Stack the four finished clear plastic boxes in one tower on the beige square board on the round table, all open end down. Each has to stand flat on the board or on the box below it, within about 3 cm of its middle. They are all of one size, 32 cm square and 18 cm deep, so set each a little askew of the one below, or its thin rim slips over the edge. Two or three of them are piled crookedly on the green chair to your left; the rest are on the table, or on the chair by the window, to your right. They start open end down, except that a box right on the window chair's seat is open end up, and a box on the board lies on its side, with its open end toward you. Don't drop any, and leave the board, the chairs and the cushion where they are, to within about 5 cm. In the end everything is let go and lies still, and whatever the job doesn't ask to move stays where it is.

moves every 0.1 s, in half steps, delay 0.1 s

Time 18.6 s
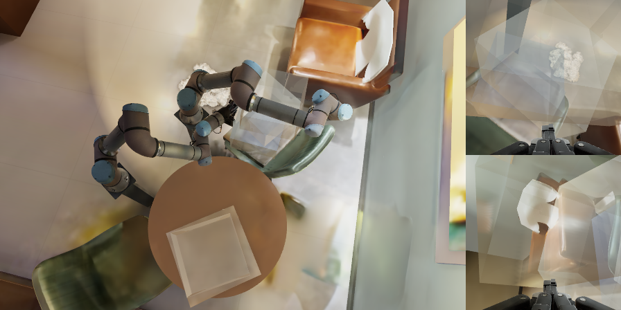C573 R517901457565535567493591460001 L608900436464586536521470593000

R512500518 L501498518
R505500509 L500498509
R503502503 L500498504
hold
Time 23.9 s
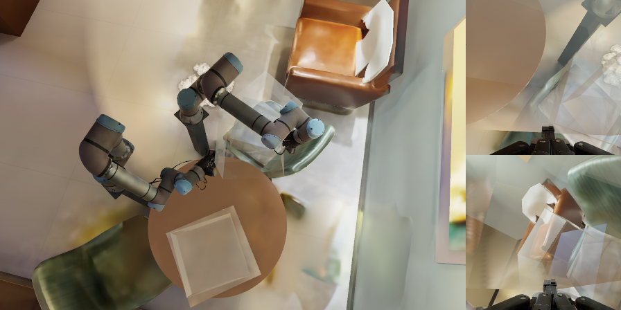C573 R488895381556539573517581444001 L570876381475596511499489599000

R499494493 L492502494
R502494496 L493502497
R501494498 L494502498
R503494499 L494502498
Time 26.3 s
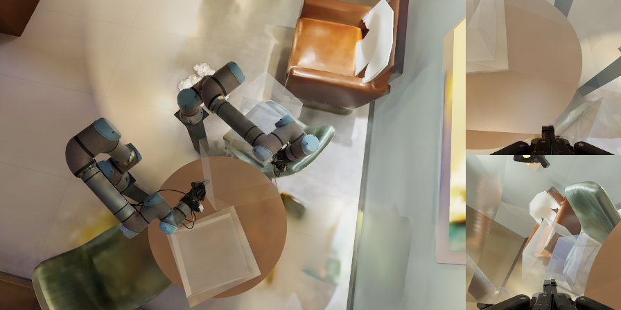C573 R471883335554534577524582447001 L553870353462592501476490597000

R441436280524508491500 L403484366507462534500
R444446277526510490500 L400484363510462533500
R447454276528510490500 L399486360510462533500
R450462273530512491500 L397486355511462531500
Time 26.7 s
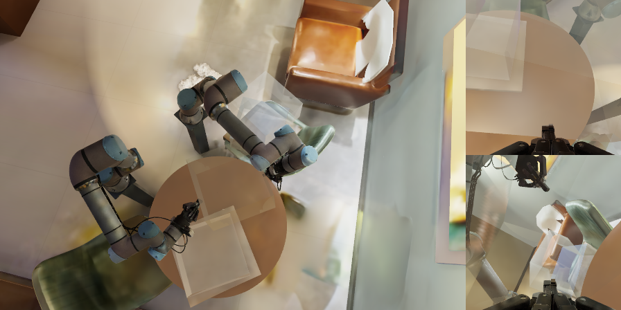C573 R464876308558524578525585455001 L542868338451587496463483592000

R452468274530514491500 L396488353511462529500
R457472272529516493500 L398488349510462528500
R461474274529518493500 L397490346508462527500
R468474272527520494500 L400490343507462525500
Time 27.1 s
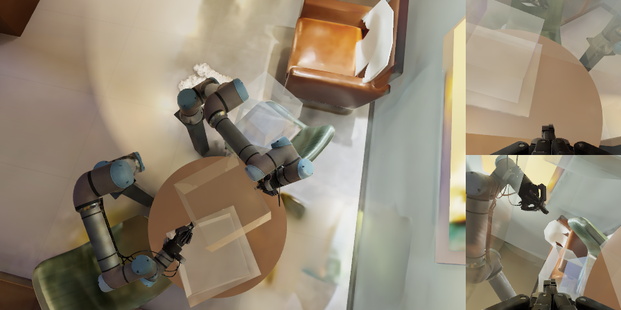C573 R457871277564511576526590465001 L529866319441580490450474582000

R472474274525520493500 L401490341505462524500
R476480274522522494500 L402496338501462522500
R480484275520522494500 L401502335500464520500
R483504283518522495500 L405522337497466516500
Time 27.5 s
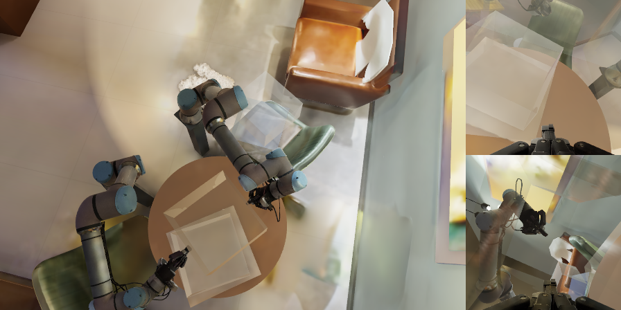C573 R454869249570502571525593472001 L519865301437575481440468573000

R483522292515522496500 L408542340499470513500
R486548326511516496500 L423566362499478508500
R487568359508510497500 L436584381501484503500
R490576406503504497500 L455588413503492499500
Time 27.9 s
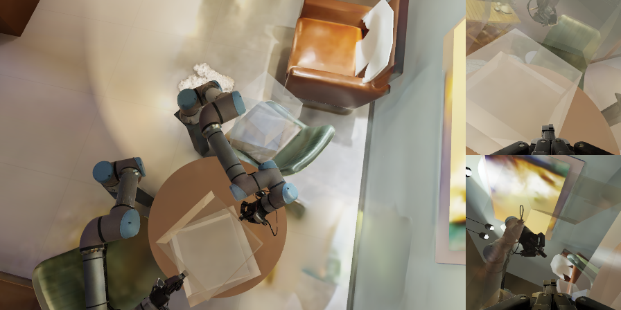C573 R452872225576497565525594475001 L510870284437573473433466565000

R494578443 L468588438503498497500
R497560471 L477568462
R500540489 L484546476
R503522497 L487528486
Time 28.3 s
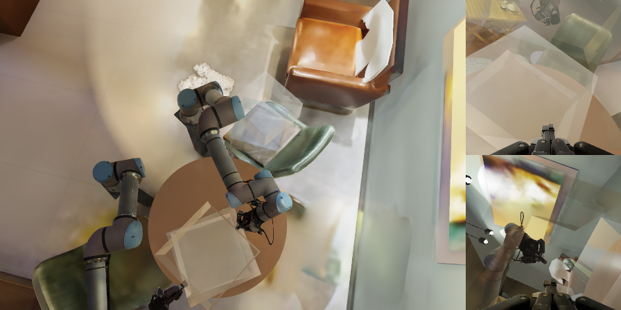C573 R450880218577496564525594476001 L508879277438574473431466564000

R504510502 L487516490
R505504504 L488510493
R505502504 L488508493
R505500504 L488506493
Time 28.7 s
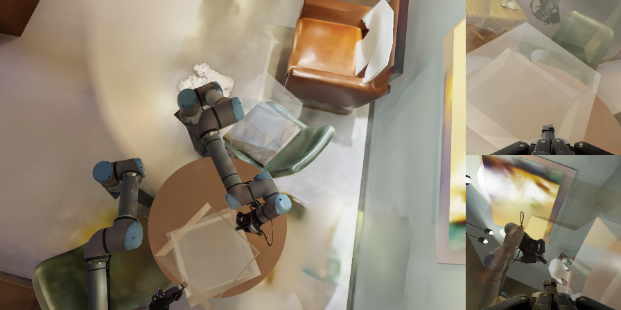C573 R450882217577496564525594476001 L508880277438574473431466564000

R505500504 L488504493
R506500507 L488504493
R506500507 L488504493
R506500507 L490504493
R506500507 L490504493
R506498507 L490504493
R506496507 L490504493
R506496507 L490504493
R506496507 L490504493
R502502505 L487510494
R498508504 L486516496
R496514505499498502500 L484522497501502503500
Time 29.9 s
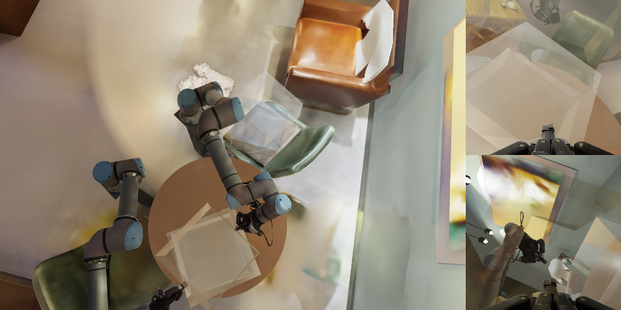C573 R450882217577496564525594476001 L508881277438574473431466564000

R492518503 L483524499
R494514504 L486518498
R497508503 L487512499
R487502490 L502508510
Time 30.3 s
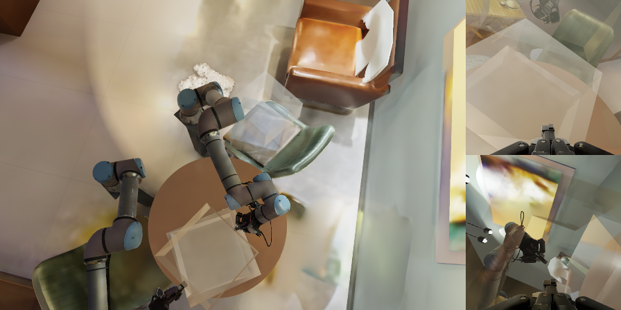C573 R449885217576496564525594476001 L506884277438574474432465564000

R476500479 L515504522
R455496483503500499500 L526504542
R436496487508502497500 L538506558
R402490521517504490500 L545510587501502498500
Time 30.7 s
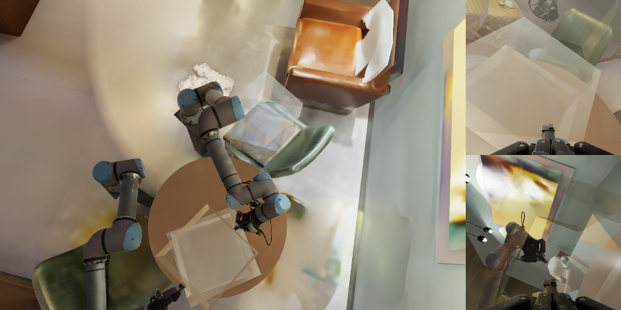C573 R446885215576496565525594477001 L508884280437574474432465564000

R374486550525506487500 L549512608
R346480584531510483500 L557516636502504496500
R327478608537512479500 L561520655502504494500
R325478631542516479500 L567522673503504493500
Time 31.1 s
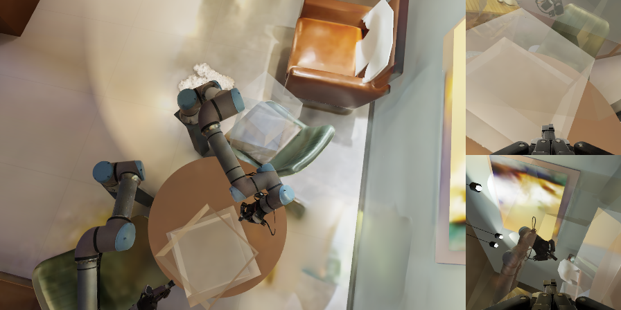C573 R433884220577486562529595485001 L513885291438574475432465565000

R331478649544518480500 L571524688501504492500
R366480662545522482500 L573526693501504492500
R401482668543526486500 L574526698501504492500
R454488683543532490500 L576526703501504492500
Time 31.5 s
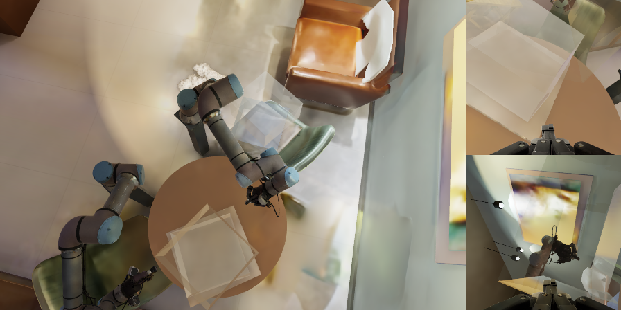C573 R411881238580468550537593501001 L523888315440577476432467566000

R497492693544536493500 L577526710502504490500
R544498700545538496500 L578526713502504490500
R579502704545540498500 L577528714504504491500
R606506703543538501500 L577528710503504493500
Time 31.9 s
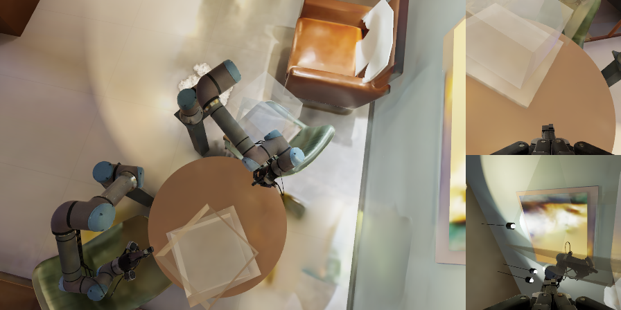C573 R411880261585457531541590513001 L532891340443579478432470567000

R625510700540536504500 L576526707503504493500
R635514696535530509500 L574526702501504492500
R639518693530524515500 L572524697501504492500
R639520691525514522500 L569524693501504492500
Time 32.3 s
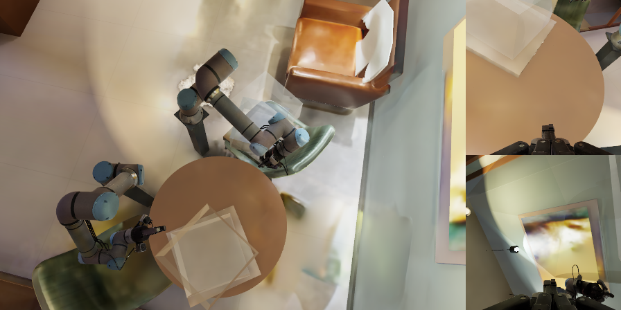C573 R427881285588454511543588521001 L542894364446581480432472568000

R639524691524506526500 L569522689501504492500
R638526695520498530500 L569522689503504493500
R636526699517490531500 L569522689503504493500
R635530702514486532500 L570524691503504493500
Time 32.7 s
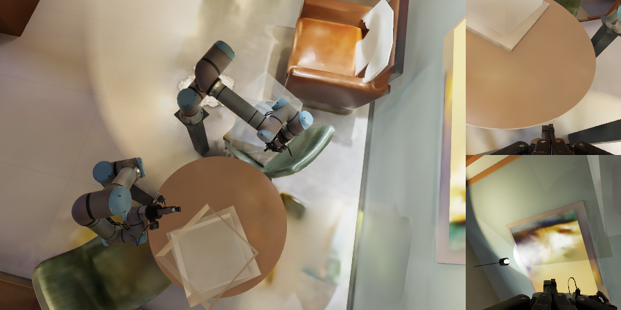C573 R443883308593463504535589529001 L550896387448583481432474569000

R632532703514482532500 L570524691503504493500
R631540705514482534500 L570524691501504492500
R629548706513482536500 L570524691501504492500
R626558707511484540500 L570524691501504492500
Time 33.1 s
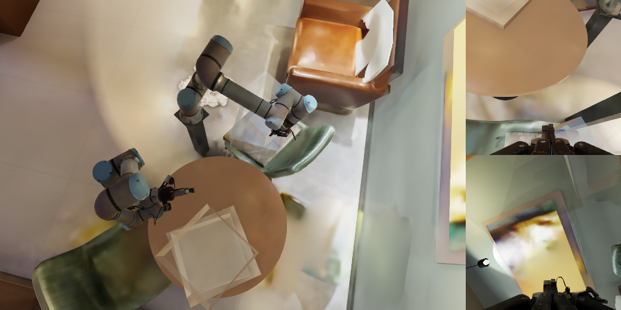C573 R459886332596474509521590537001 L559899410451585483433475570000

R624566706510486542500 L570524691502504494500
R622572707510488543500 L570524690502504494500
R619574708509490545500 L570524690502504494500
R619572708509492545500 L571524688501504492500
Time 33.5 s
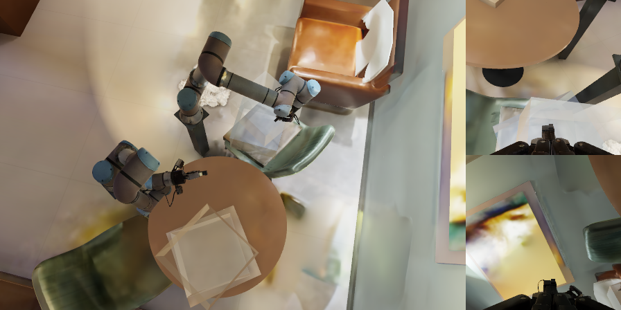C573 R475894356599490513503590543001 L567902432453587484433477570000

R618568710509494545500 L571524688501504492500
R615564713511496544500 L569526687501504492500
R614560715511498544500 L568526686501504492500
R612558714511498544500 L568528684501504492500
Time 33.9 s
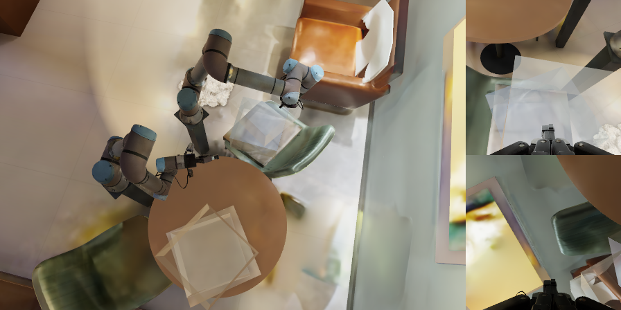C573 R487901377599506516487588547001 L575904452456588485433479571000

R612556714511500544500 L566530684503504493500
R610556713511500544500 L565536681503504493500
R610556713511500544500 L565540681502504494500
R606558707510500543500 L562546673501504494500
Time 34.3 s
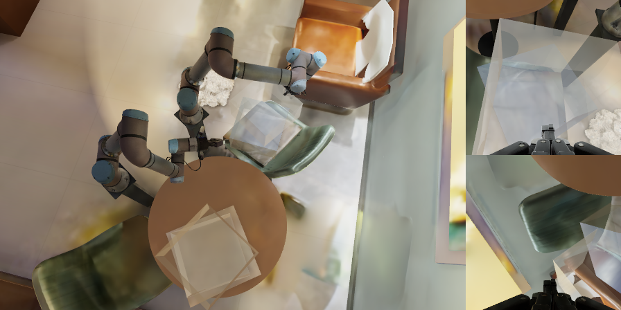C573 R501908402596523517471581551001 L583907474459590487434480572000

R602558703510500543500 L558550667501504494500
R587550677507500538500 L549550643501502494500
R576542653508500532500 L541548622501502494500
R552530607506500522500 L528536586
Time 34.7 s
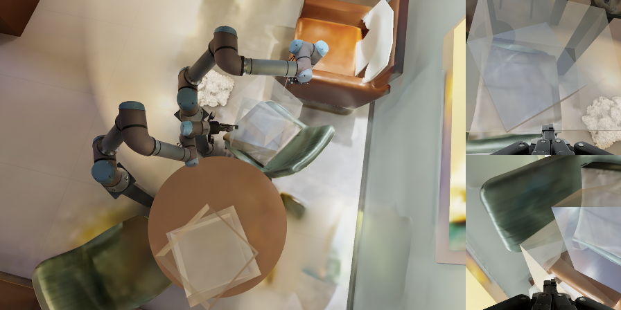C573 R514915426590539518458573554001 L590912493461591487434482573000

R531518568503500514500 L517526555
R516510538501500507500 L511516531
R509504519 L506510516
R504502511 L503506508
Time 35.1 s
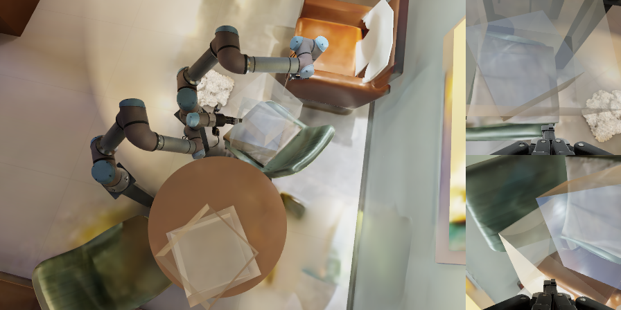C573 R518918436587545519452568555001 L593916501462592488434483573000

R502500505 L503504503
L501504503
hold
hold
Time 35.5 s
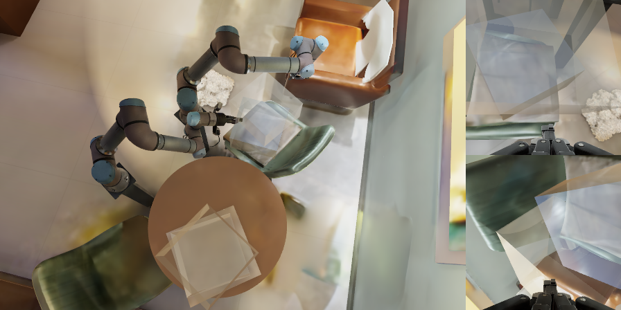C573 R519918437587546519452568555001 L593916502462592488434483573000

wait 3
R505524504502498501500 L493522497
R509546510 L487544494
R514580517 L477576492504498502500
R520604524504498502500 L469600491
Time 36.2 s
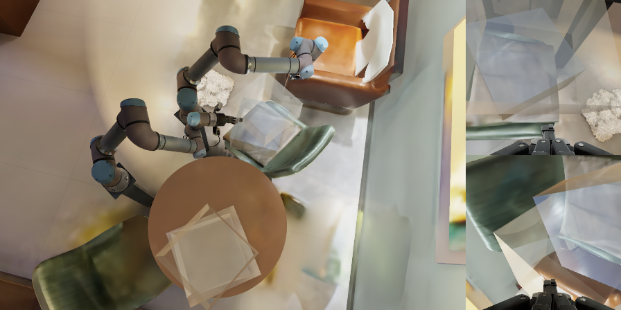C573 R519921437587546519452568555001 L593919502462592488434483573000

R523602527 L469596486
R524590530 L469586486
R525562528 L469558480
R527538527 L470536478
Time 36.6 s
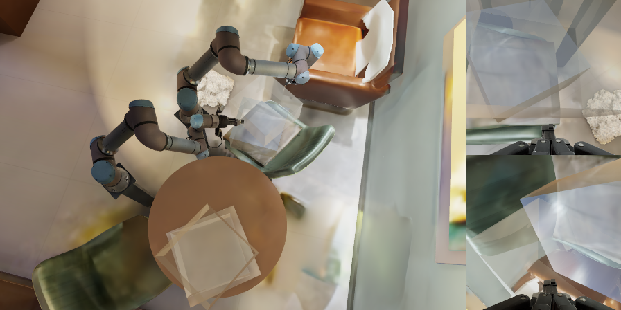C573 R522933440586546520451567556001 L589931500462592489434481573000

R520520520 L477518482
R513510514 L484506487
R508506508 L491502492
R505504504 L495498496
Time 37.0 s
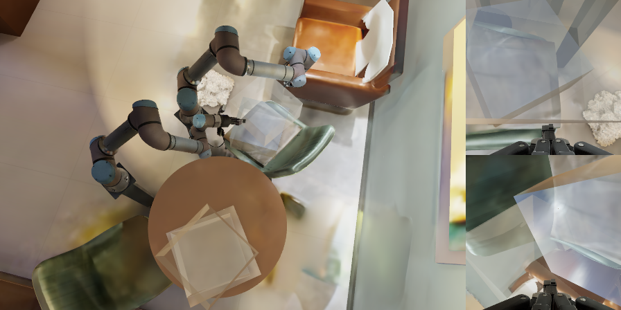C573 R524936443586546521451567556001 L586934499462592489434481573000

R503502503 L497498497
hold
hold
hold
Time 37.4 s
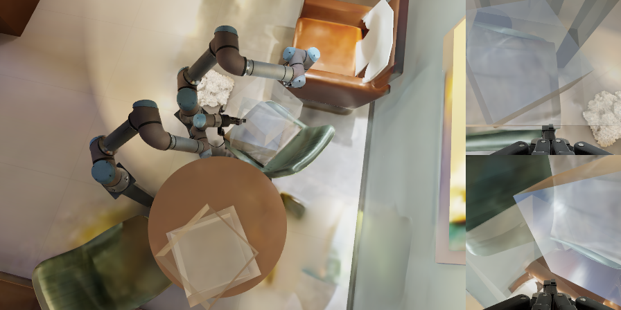C573 R525936443586546520451567556001 L586933498462592489434482573000

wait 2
R501500503 L497500497
R505500504 L493500495
R505500504 L493502495
R504500506 L493502495
R502500505 L493502495
R502498505 L494502493
R501498507 L494502493
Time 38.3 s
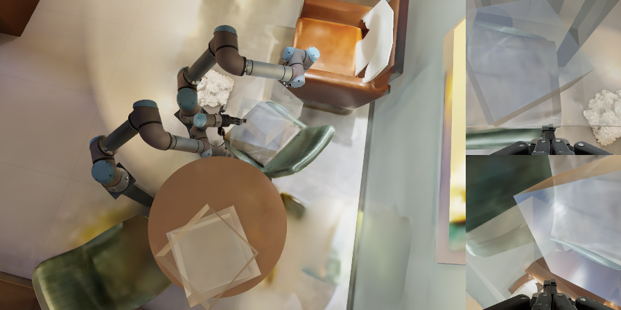C573 R525936443586546520451567556001 L586933498463592489434481572000

R501498507 L494502493
R504496506 L496502494
R504496506 L495502496
R501496507 L493502495
R501496507 L493502495
R503496508 L495502496
R504496506 L495502496
R504496506 L495502496
R502496505 L493502495
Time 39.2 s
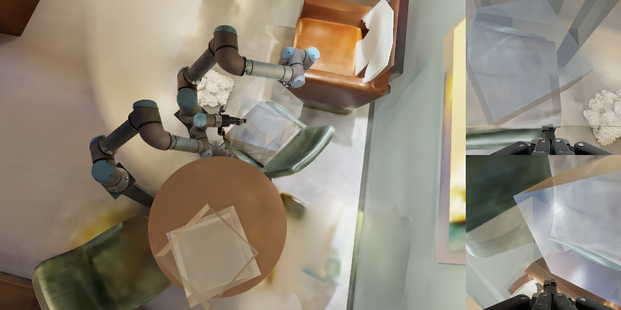C573 R525936443586546520451567556001 L586933498463592489434482572000

R501496507 L493502495
R504496506 L495504496
R504496506 L496504494
R504496506 L495504496
R501496507 L493502495
R501496507 L493502495
R503496508 L495504496
R503496508 L495504496
R502496505 L493504495
R502496505 L493504495
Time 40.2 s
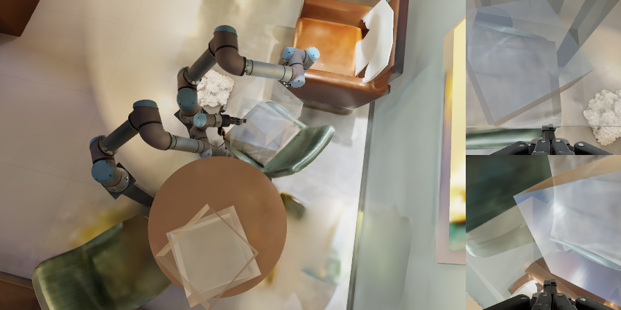C573 R525936443586546520451567556001 L586933498463592489434482572000

R501496507 L493504495
R504496506 L495504496
R504496506 L495504496
R502496505 L493504495
R501496507 L493502495
R501496507 L493504495
R503496508 L493504495
R504496506 L495504496
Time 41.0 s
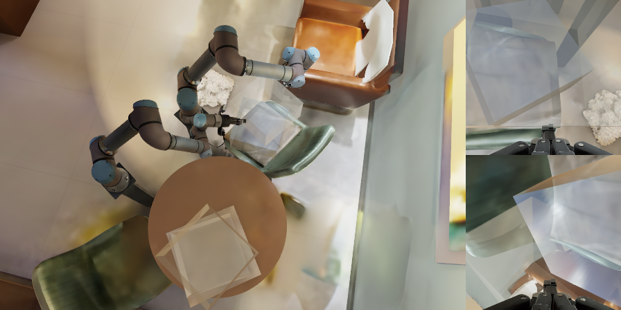C573 R525936443586546520451567556001 L586933498463592489434482572000

R502496505 L493504495
R501496507 L493504495
R501496507 L493504495
R503496508 L495504496
R504496506 L495504496
R502496505 L493504495
R500496504 L493504495
R496484498503498499500 L491490490
R497470492 L490478483
R492450479503496499500 L485458469498498504500
R486430468 L479440458
